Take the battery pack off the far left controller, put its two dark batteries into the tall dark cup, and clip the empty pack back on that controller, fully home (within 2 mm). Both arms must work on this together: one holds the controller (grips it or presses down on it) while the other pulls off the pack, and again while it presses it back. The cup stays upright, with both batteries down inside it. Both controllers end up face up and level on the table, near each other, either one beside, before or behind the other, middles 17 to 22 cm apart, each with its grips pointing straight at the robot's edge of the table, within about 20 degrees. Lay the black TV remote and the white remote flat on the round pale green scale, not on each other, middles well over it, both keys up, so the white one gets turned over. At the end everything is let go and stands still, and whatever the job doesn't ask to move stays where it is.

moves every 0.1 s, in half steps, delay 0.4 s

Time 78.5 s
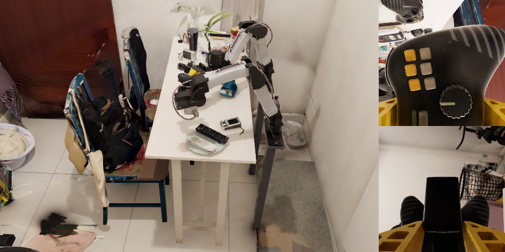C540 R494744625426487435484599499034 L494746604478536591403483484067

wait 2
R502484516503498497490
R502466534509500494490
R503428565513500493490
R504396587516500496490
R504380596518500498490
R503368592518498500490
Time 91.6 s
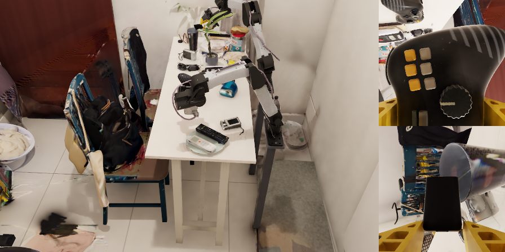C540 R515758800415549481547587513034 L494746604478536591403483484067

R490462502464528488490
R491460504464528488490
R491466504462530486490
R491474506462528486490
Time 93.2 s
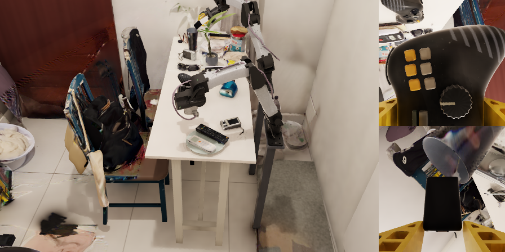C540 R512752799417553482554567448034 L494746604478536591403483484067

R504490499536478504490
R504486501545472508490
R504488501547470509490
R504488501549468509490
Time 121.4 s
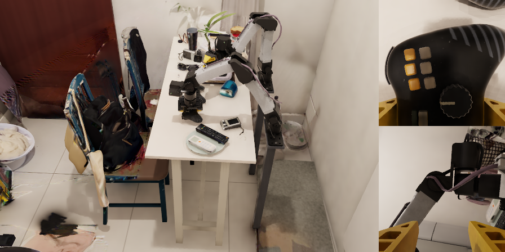C540 R513741649448489415485599497045 L496794624500592540600500500067

L512522491493504497490
L510520491493504497490
L510520491493504497490
L508518492493502497490
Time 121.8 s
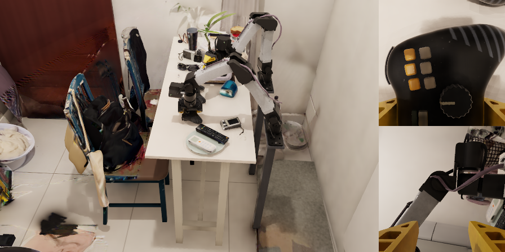C540 R513741649448489415485599497045 L496796624500592540600500500067

L507514494494502499490
L507514494
L506514492
L506512492
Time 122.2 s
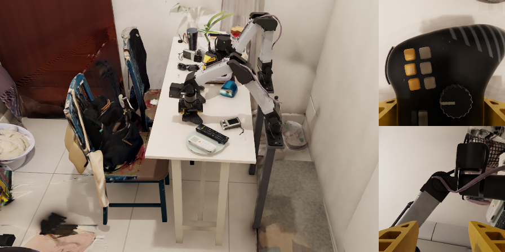C540 R513741649448489415485599497045 L496796624501592539600499499067

L506512492
L506510492498500499526
L506510492497500497526
L504508493498500499519
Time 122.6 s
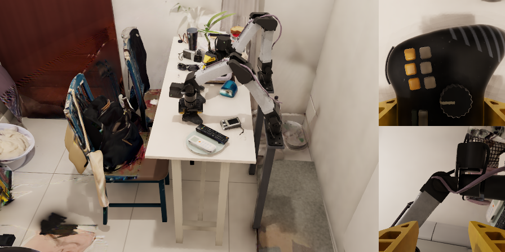C540 R513741649448489415485599497045 L496797624501593538600500499067

L499502494
L499502494
L499500496
hold
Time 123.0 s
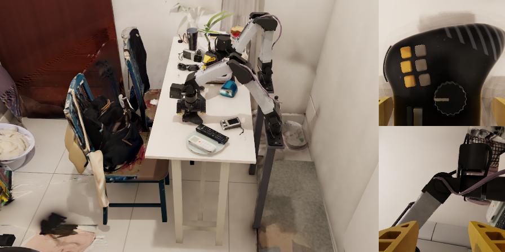C540 R513741649448489415485599497045 L497798624502593537600499498092

hold
L496476499501498506500
L492454502503500512500
L488422503503500520500
L484392504504500528500
L488370493505500532500
L494366483507498529500
L509372461505500521500
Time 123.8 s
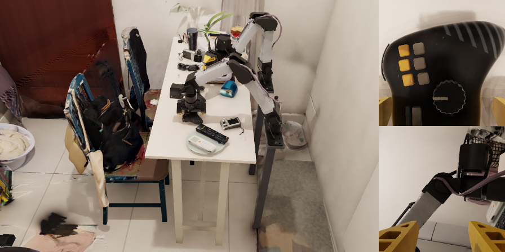C540 R513741649448489415485599497045 L497796624500593537600501498092

L518378438504500516500
L510392440503500514500
L500400455506502517500
L493424481506504517500
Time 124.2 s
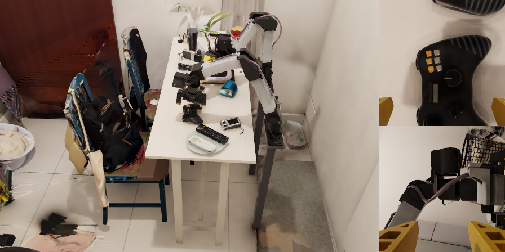C540 R513741649448489415485599497045 L497780622489592538599512498092

L493442496506504515500
L493452504505504513500
L493454506507502513500
L491454506507500513500
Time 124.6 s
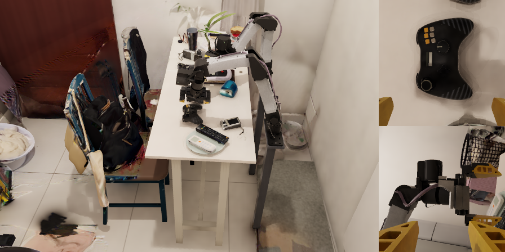C540 R513741649448489415485599497045 L500770612489592537599512499092

L493456506507500513500
L493460504507500511500
L496474501504500507500
L498490500
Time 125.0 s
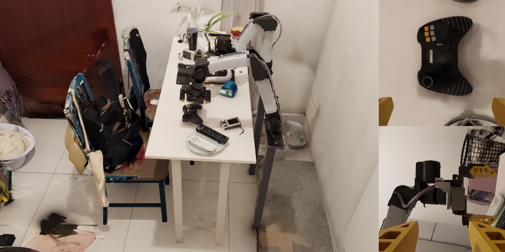C540 R513741649448489415485599497045 L500769612489592538599513498092

hold
hold
L502504500
hold
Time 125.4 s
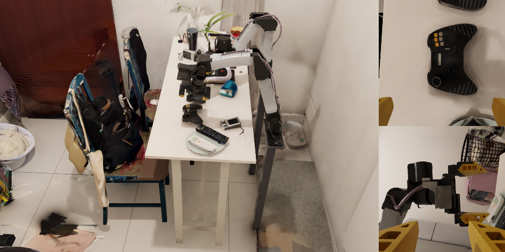C540 R513741649448489415485599497045 L499764613484590540598518498092

hold
hold
hold
hold
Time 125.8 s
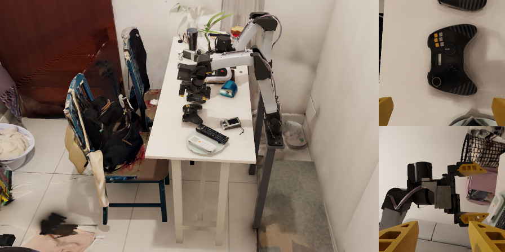C540 R513741649448489415485599497045 L499764613484590540598518498092

hold
hold
hold
hold
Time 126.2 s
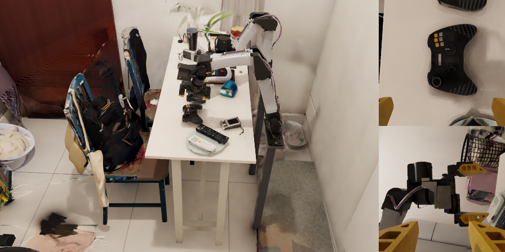C540 R513741649448489415485599497045 L499764613484590540598518498092

hold
hold
hold
hold
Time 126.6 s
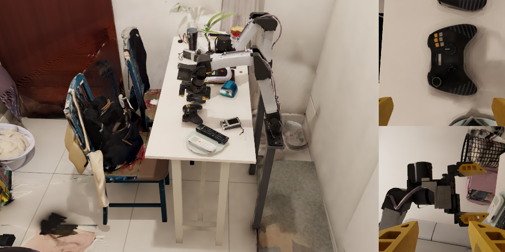C540 R513741649448489415485599497045 L499764613484590540598518498092

done
